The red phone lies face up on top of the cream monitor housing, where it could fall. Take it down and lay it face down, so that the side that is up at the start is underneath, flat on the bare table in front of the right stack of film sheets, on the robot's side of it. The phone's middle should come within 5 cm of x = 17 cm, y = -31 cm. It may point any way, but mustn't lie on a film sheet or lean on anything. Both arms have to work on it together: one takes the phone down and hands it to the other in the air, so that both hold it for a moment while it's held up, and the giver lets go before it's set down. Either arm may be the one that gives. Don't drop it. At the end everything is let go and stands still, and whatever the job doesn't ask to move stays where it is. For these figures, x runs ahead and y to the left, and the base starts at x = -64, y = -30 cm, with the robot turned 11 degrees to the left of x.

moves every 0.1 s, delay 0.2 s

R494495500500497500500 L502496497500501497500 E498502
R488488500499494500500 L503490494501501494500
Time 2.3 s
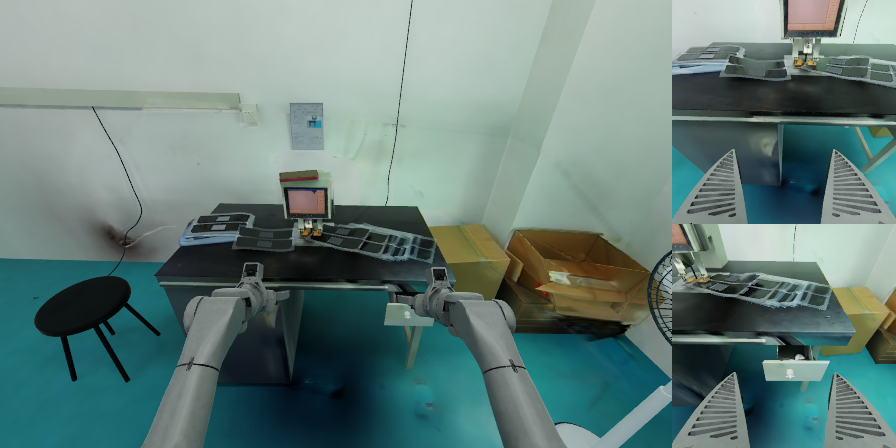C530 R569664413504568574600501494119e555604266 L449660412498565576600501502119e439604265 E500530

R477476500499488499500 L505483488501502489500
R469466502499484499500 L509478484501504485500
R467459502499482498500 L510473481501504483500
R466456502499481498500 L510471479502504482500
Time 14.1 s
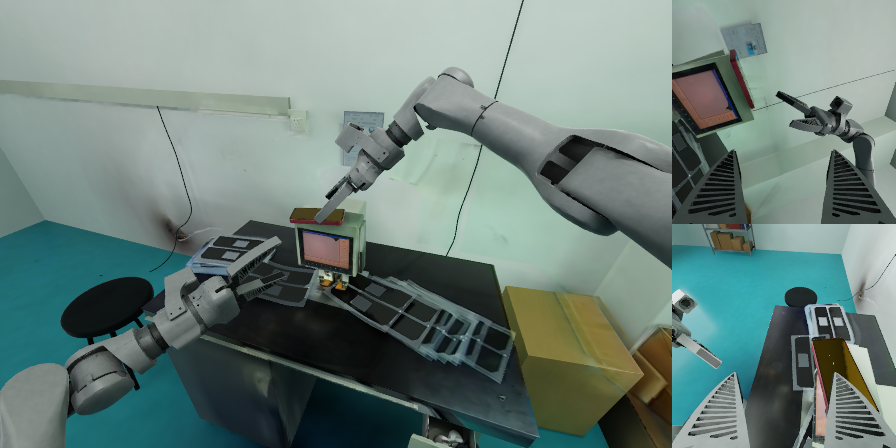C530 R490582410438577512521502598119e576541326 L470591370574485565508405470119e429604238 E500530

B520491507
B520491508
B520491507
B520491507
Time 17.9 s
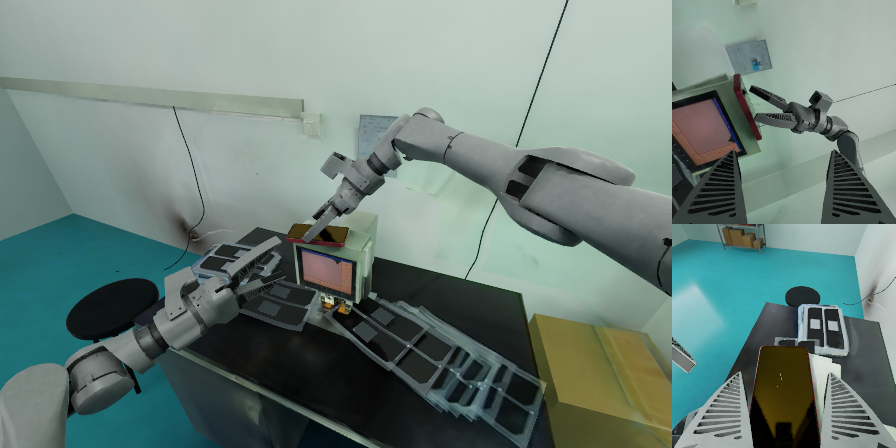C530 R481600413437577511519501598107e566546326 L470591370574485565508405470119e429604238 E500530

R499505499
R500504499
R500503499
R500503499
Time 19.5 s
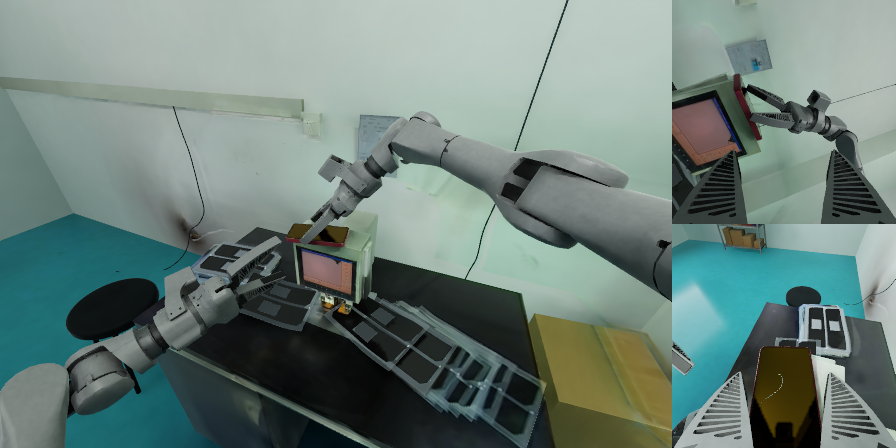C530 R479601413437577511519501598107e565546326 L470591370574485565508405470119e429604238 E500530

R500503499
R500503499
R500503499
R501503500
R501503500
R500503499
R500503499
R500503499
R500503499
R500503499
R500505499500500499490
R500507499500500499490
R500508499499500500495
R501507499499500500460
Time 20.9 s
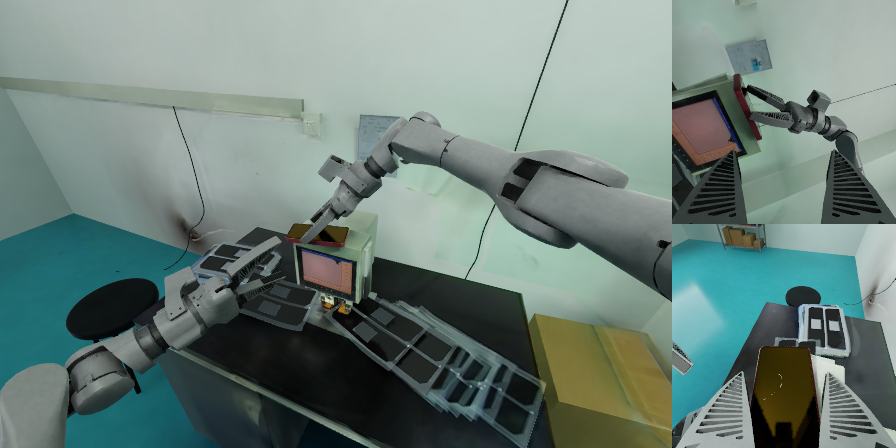C530 R479602413437577511519501598099e565547325 L470591370574485565508405470119e429604238 E500530

R500505498500499500460
R499504498500499499460
R499504498500500499460
R500504499500500499460
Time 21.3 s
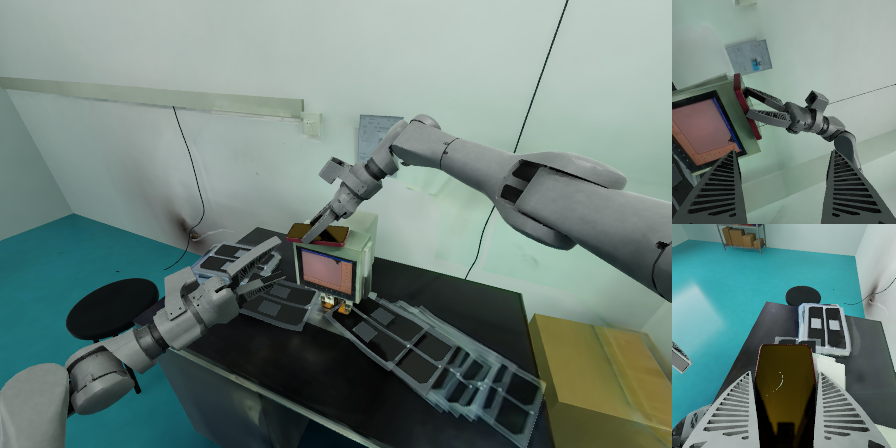C530 R480603413437577511519501598083e565547325 L470591370574485565508405470119e429604238 E500530

R500504498
R500503499
R500503499
R501504499
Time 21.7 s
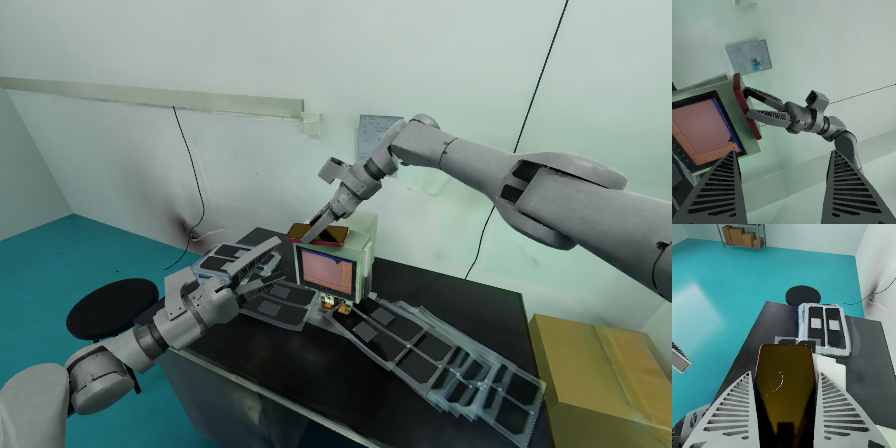C530 R479603413437577511519501598083e565547325 L470591370574485565508405469119e428604238 E500530

R501504499
R500503499
R500503499
R501504499
R501498499
R500492499
R501481498498500501490
R502472497498501503490 Le482493494
R506472496495504507490 Le478491492
R510475494493505510490 L497507501
R515483492491507512490 L499504500
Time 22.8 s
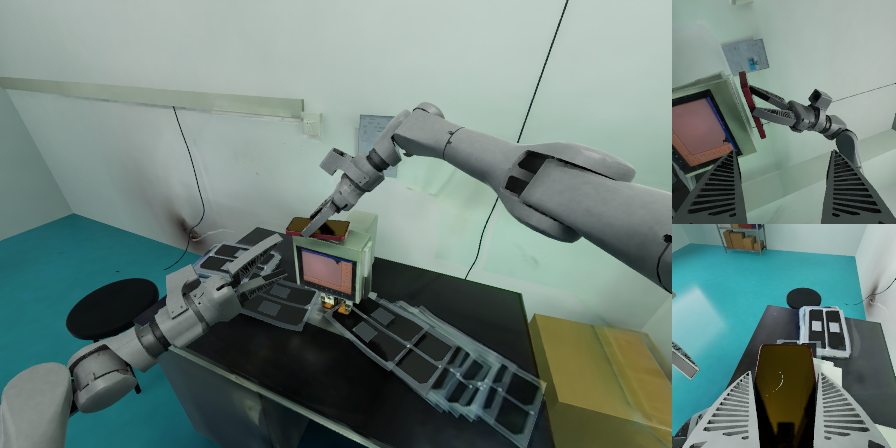C530 R480595412435575510520504598083e567545326 L471590369574484565507405469119e426603237 E500530

R516488489489508514490e533511493 Le484492496
R519493490488509514490e533513491 Le479490495
R522493492489509513490 L497506501
R520491491488508514490 L498504500
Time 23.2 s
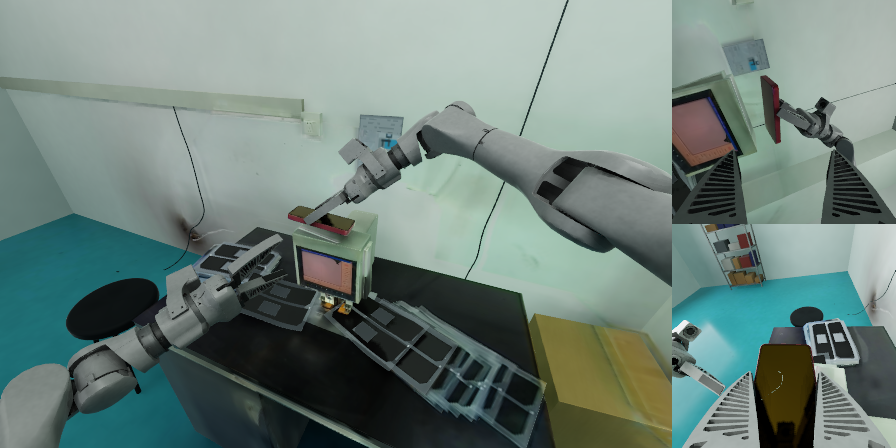C530 R485586409423563508527522594083e577547324 L471590369574484565507405469119e421600235 E500530

R519493489488508515490 L499502500e486492498
R518495489488509515490 Le483490497
R519500488488509514490 L498504501
R519503488488508514490 L506500500
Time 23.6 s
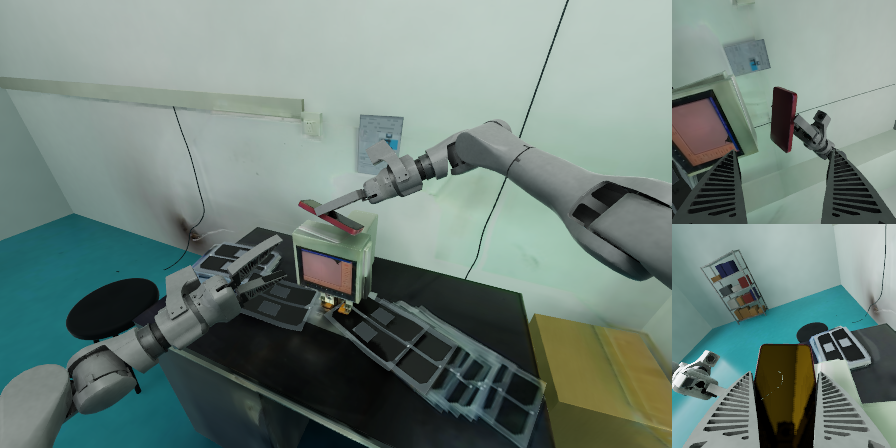C530 R492580406412547509531542585083e588554319 L471591369574485565507405469119e417598234 E500530

R518503488488508514490 L513497499499501500500
R518504488488508514490 L526492497e501500497
R518504488488508514490 L536488496500502499500e505502497
R518506488487508514490 L540488495
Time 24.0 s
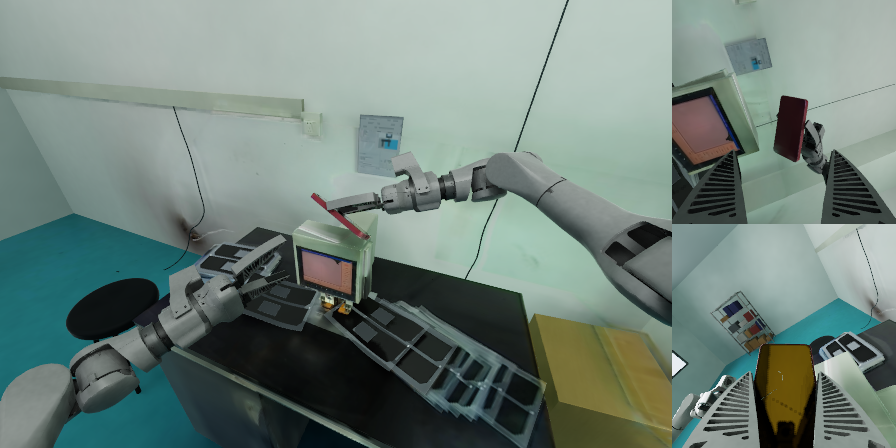C530 R499577403405529514529561574083e596564311 L475590369575486565508405470119e416598233 E500530

R517505487488507514490 L543485495500502500500
R517505487488507514490 L545483495
R517504487488508514490 L545483496500502499500
R516504487488508514490 L537485497
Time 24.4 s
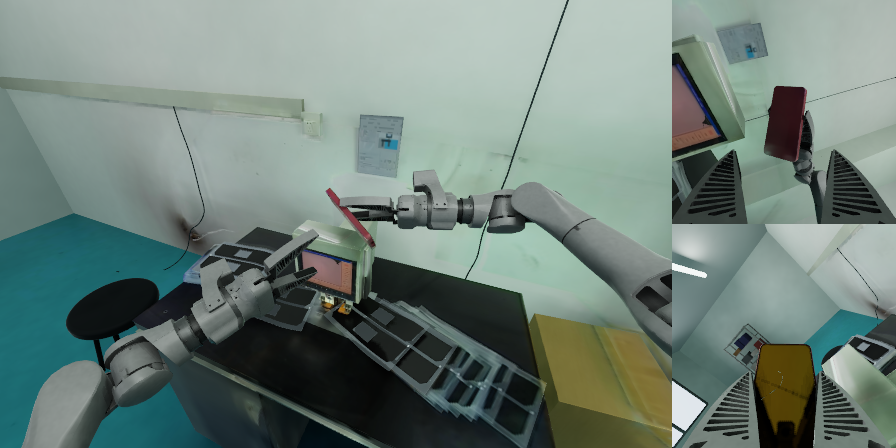C530 R507576399403511521522577560083e601574300 L492585367577486563507405470119e420600233 E500530

R516505487488508514490 L529487498500501499500
R516505488488508514490 L517491500
R516504488488508515490 L509495501
R515504488489507514490 L503497501
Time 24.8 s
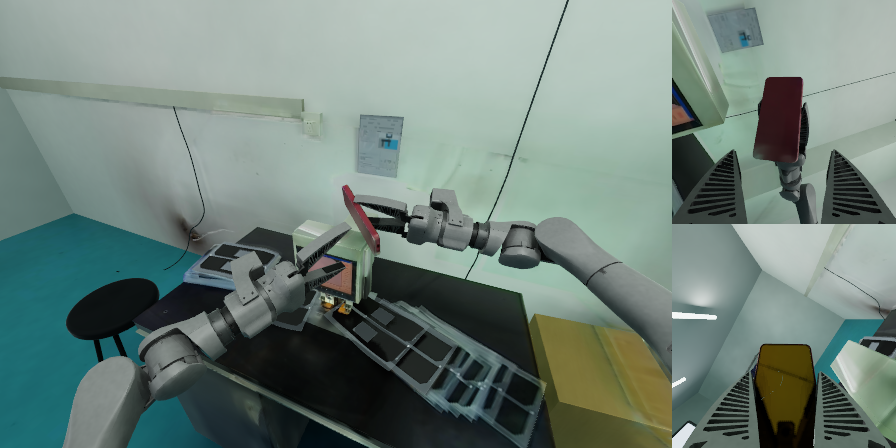C530 R514574396405495532511589544083e605582287 L506580366578486561506405470119e426602233 E500530

R515504488489507513490
R511504491492505510490
R507505493494503506490
R504500497497502503490
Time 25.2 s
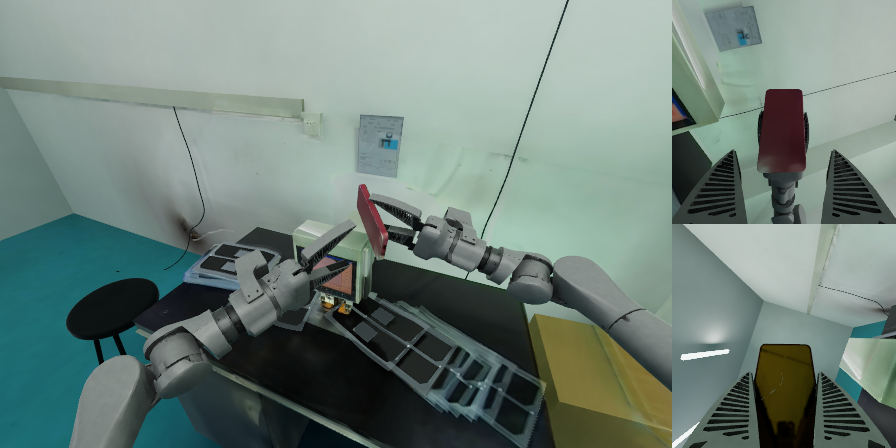C530 R521574392411483543497595530083e606589274 L507579366578485561505405470119e427603233 E500530

R501499498
hold
R501498500
R501497501
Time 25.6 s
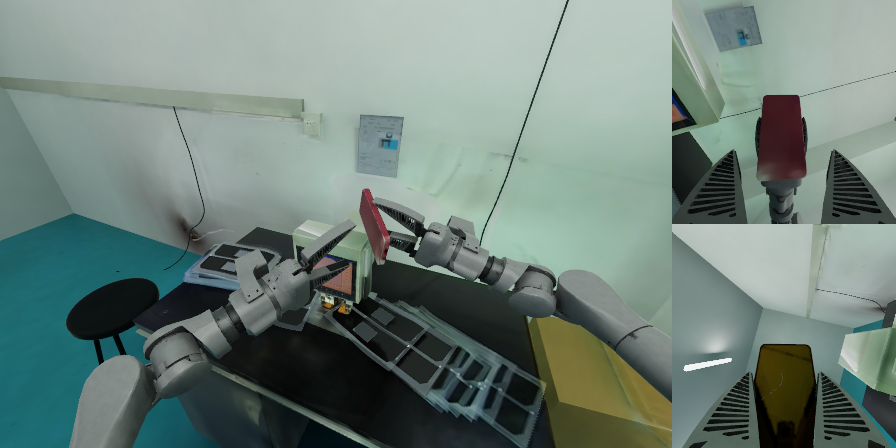C530 R522576391413482546494596526083e607590269 L507579366578485561505405470119e427603233 E500530

R501497501
R501497501
R501497500
R501497500
R501498500
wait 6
L506500505
L512499510
L519499518500500501493
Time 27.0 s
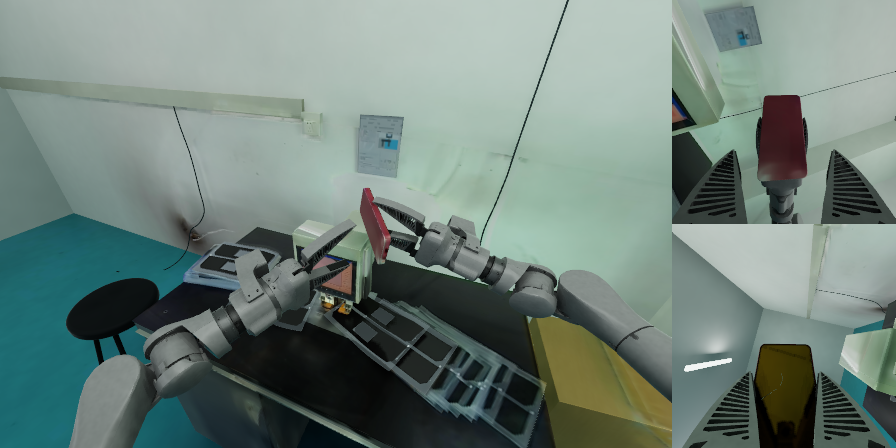C530 R522575391413482546494596526083e607590269 L508579366578485561505405470119e428603234 E500530

L524497524501500501493
L522496522501500500491
L518496519500499500494
L511498513
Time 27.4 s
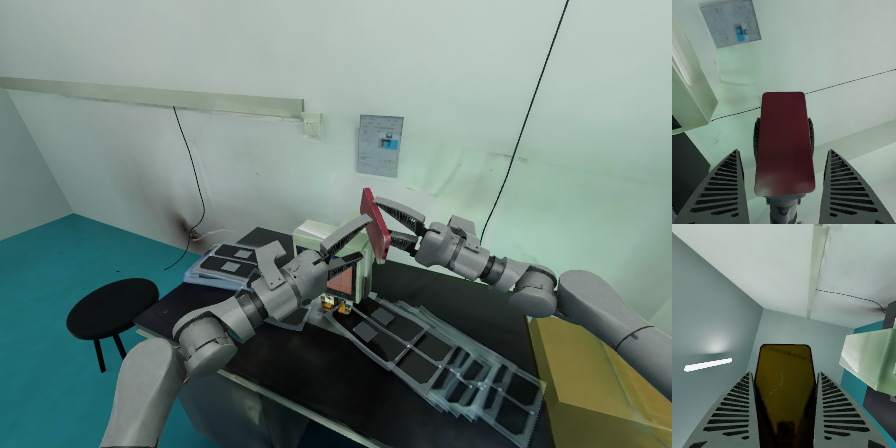C530 R522575391413482546494596526083e607590269 L516579373578485560506405470110e431605241 E500530

L506498508
L502501504
L501501502
L500502501
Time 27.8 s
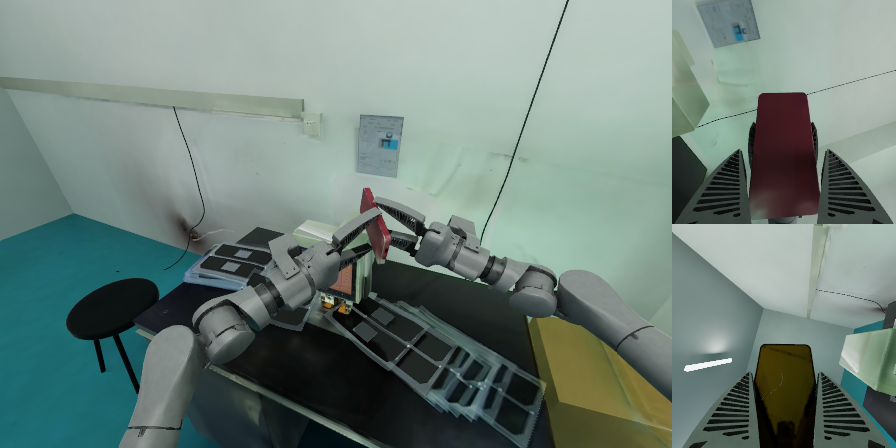C530 R522575391413482546494596526083e607590269 L521577377578485561506405470105e434606246 E500530

L500502501
L499502501
L499502500
L500502500
L500503501
L499502501
L499502500
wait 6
L500501500500500500460
L500501501500500500460
L500501501500500500460
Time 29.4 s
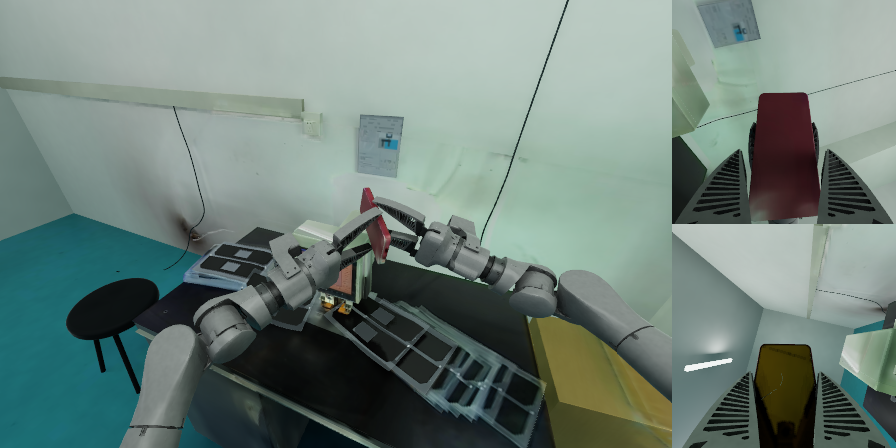C530 R522575391413481546493596527083e607590269 L521577377578486561506405470095e434606246 E500530

L500501501500500500460
L500501501500500500460
L500501501500500500460
hold
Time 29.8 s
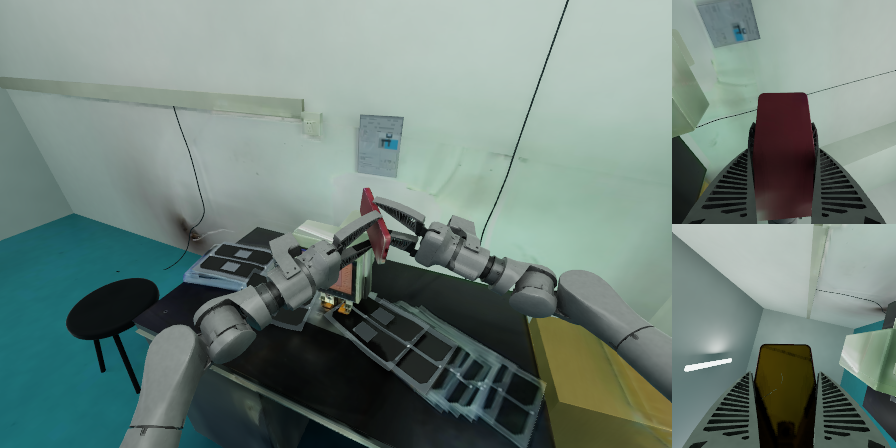C530 R522575391413482546494596526083e607590269 L521577377578485561506405470084e434606246 E500530

hold
hold
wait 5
R500500500500500500538
R500500500500500500538
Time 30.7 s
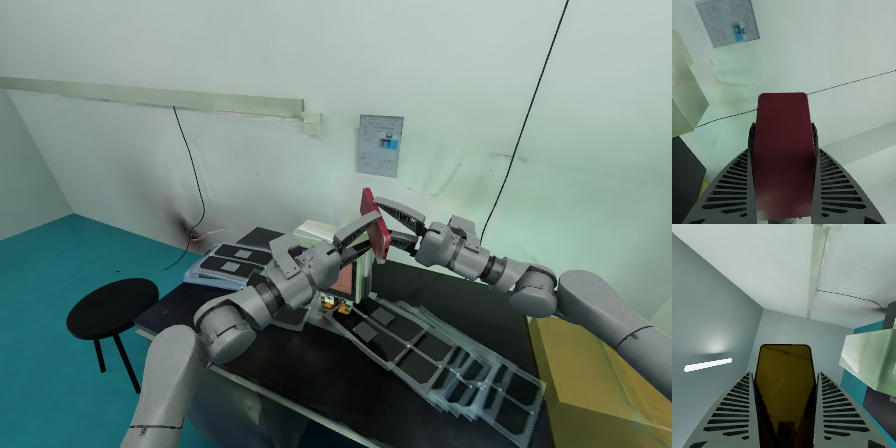C530 R522575391413482546494596527083e607590269 L521577377578485561506405470084e434606246 E500530

R500500500500500500534
R500503501500500500509
R500502501
R499503501
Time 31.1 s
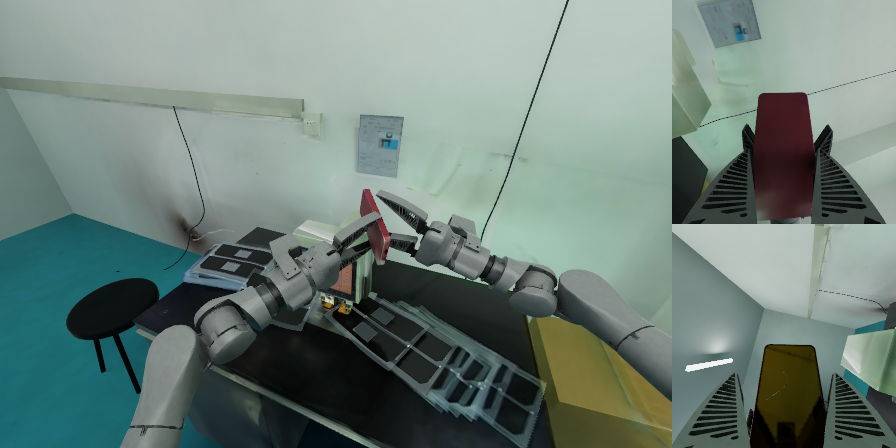C530 R522574391413481546493596527118e607590269 L521578377578486561506405470084e434606246 E500530

R499503501
R499503500
R506505497
R513507493
R525509491499501499500 L501504498502502502490
R534512490499503499500 L501508496503504503490
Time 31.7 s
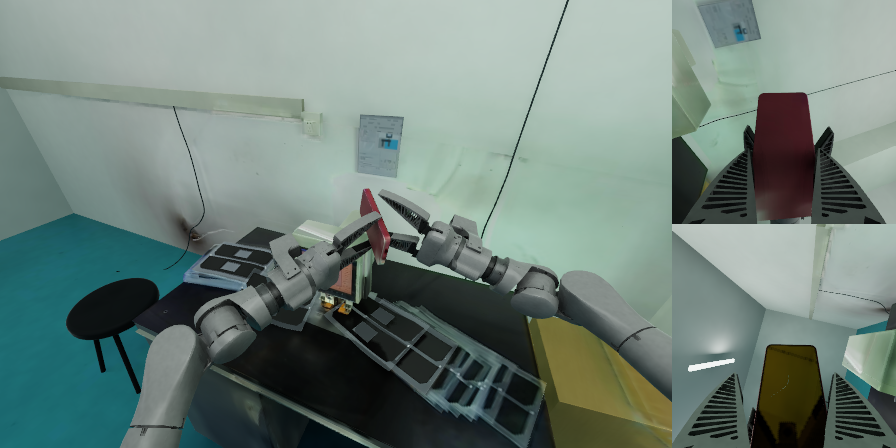C530 R524574390413480546492596527118e608590268 L521578377578486561506405470084e434606247 E500530

R539510499499507499500 L503518492506507507490
R540508509498511499500 L505523489508509510490
R539502519499514499500 L506528487509512511490
R537503525498516499500e497506483 L506529487510513512490
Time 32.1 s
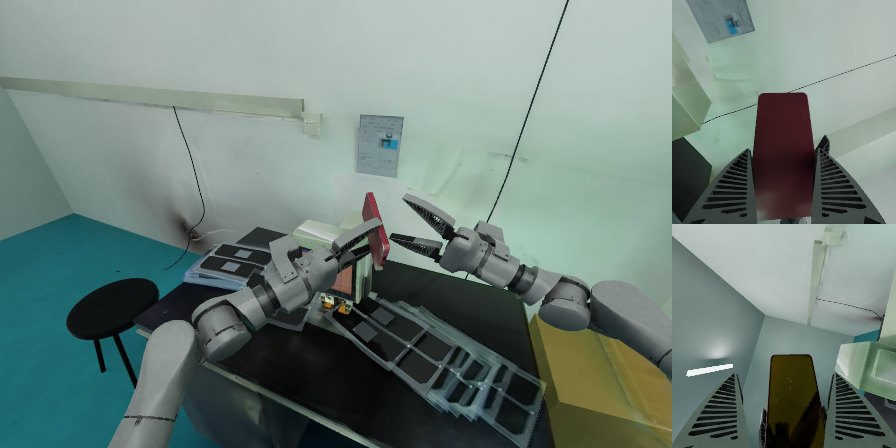C530 R538575389417480552494596528118e612588262 L522582375582487555510408463084e429604250 E500530

R536501526498516499500e493509486 L504531488510512512490
R532501523499514500500 L503529488510512512490
R524501518499511500500 L502529489510512512490
R517501514499508500500 L502528490511512512490
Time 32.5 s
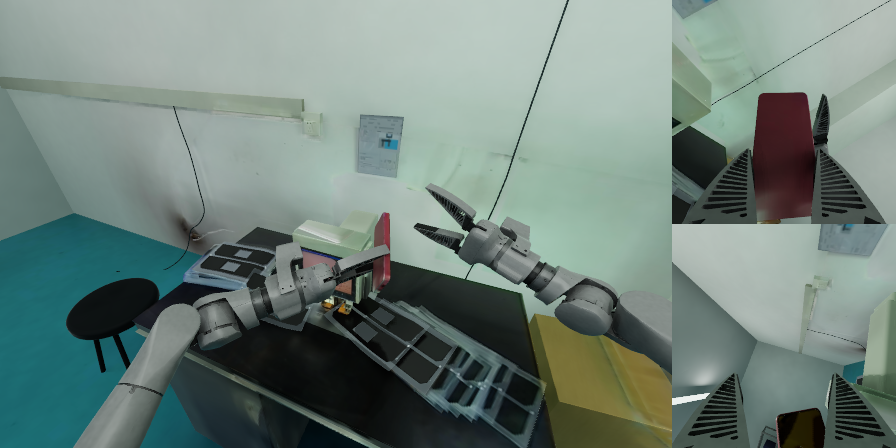C530 R554573399430481568501596528118e612589255 L525593369592494538516416448084e418598259 E500530

R509502507499504500500 L501528490511512512490
R503502502 L501527491511511512490
R501502501 L501527491511511512490
R501503501 L502527491511512511490
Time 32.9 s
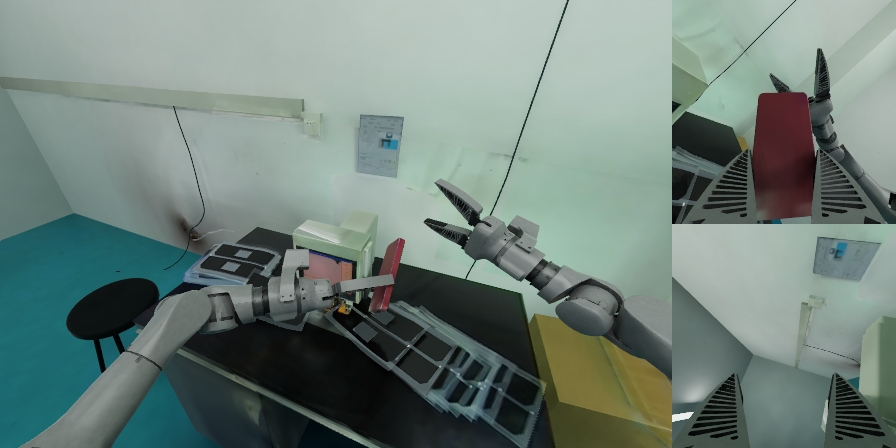C530 R560572403436481575504596527118e611590254 L527605363598506521518428433084e411591270 E500530

R501503501 L501527491511512511490
R501503501 L501526492511512511490
R501503501 L502525492511512511490
R501503501 L502525492511511511490
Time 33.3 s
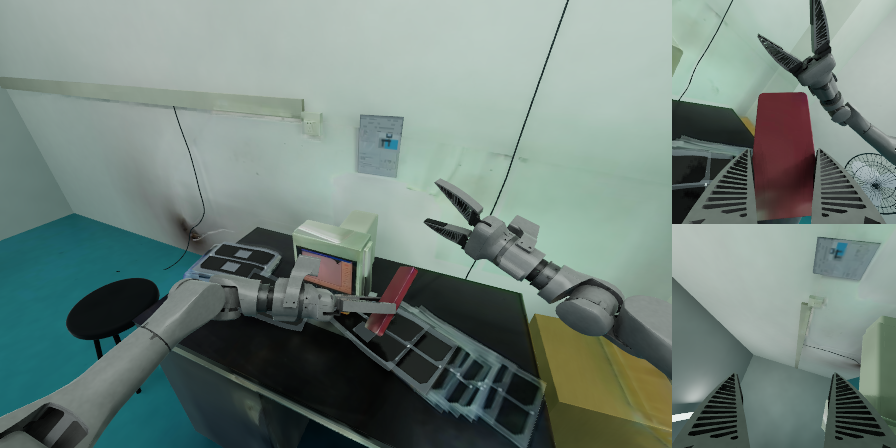C530 R560572403436481575503596527118e611590253 L529617357598520505516441420084e409585280 E500530

R501502501 L503526491511511511490
R501502501 L503527489511512511490
L503528489511512512490
L504530489511512512490
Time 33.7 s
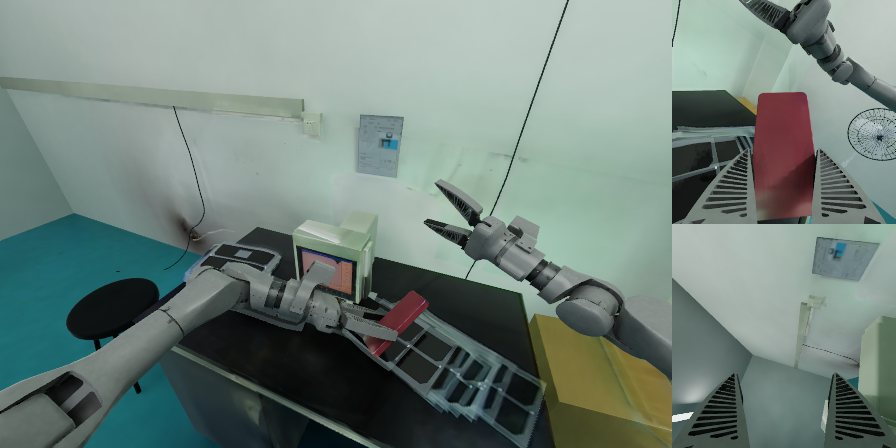C530 R560573403436481575504596527118e611590253 L531629352593535493509456411084e410581288 E500530

L504530489511512511490
L505529488511512510490e507487520
L505530488511513511490e508487521
L502529493511512511490
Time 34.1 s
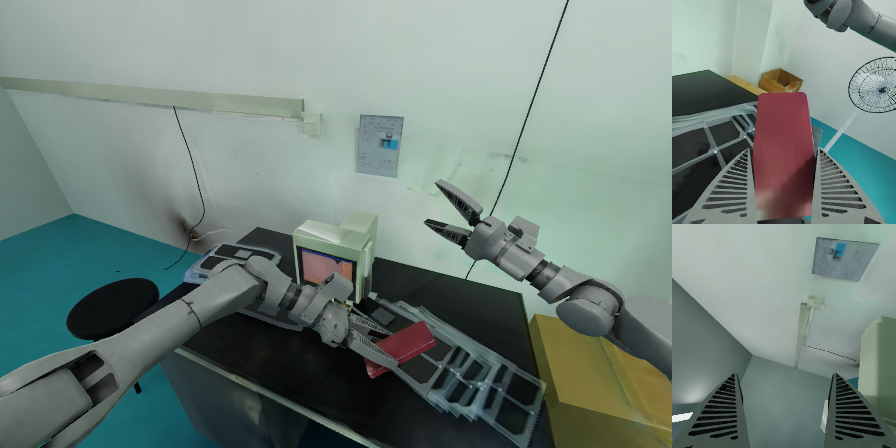C530 R560573403436481575504596527118e611590253 L533642345584552483499471404084e413577295 E500530

L505529491511512511490
L507530487511512511490
L507529488511512511490
L507530489511512510490e517492517
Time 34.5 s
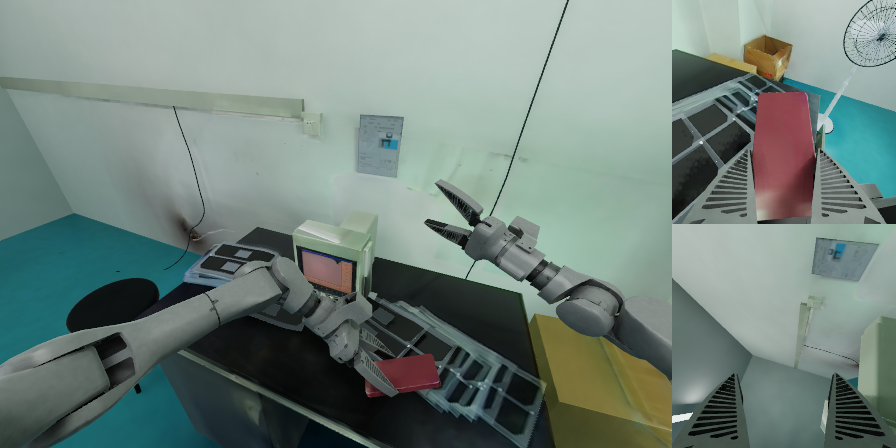C530 R560573403436481575504596527118e611590253 L534656340570568478485484402084e418574301 E500530

L507530489510511510490e519493516
L506529493511511510490
L507528491509509508490
L507527489507508507490
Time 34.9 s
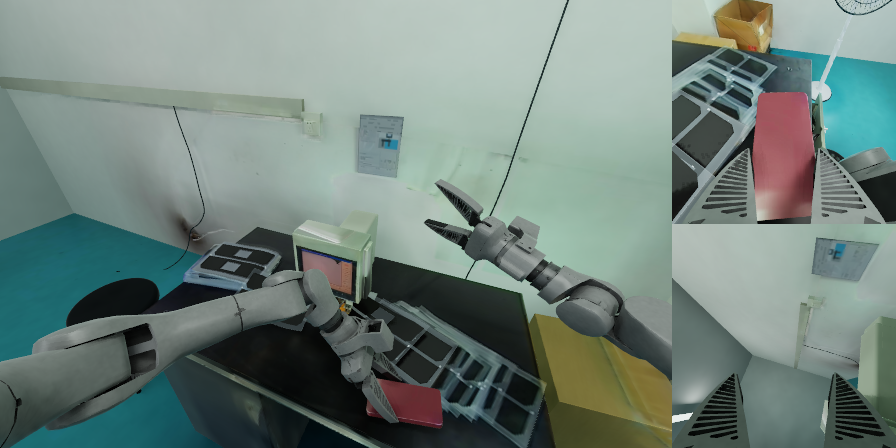C530 R560573403436481575504596527118e611590253 L536669333555581478470495405084e424573307 E500530

L504522493505505506490
L504515496504503504490
L502508500502502502490
L500503501
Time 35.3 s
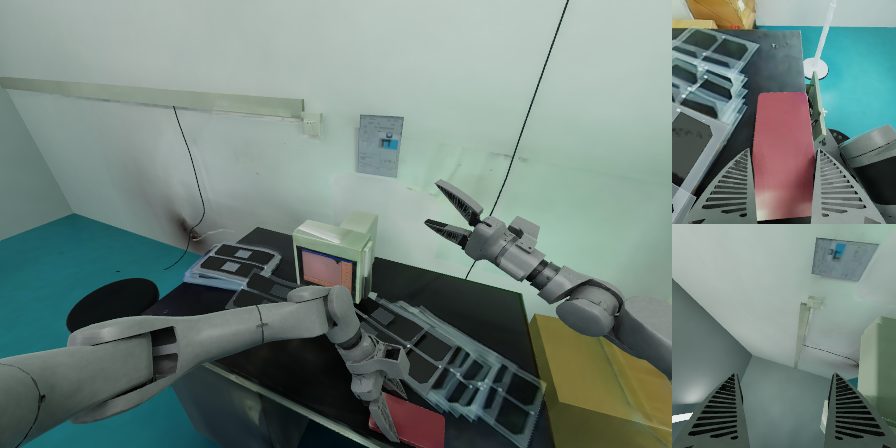C530 R560573403436481575504596527118e611590253 L538679329545587481461500408084e431574309 E500530

L499501502
hold
hold
hold
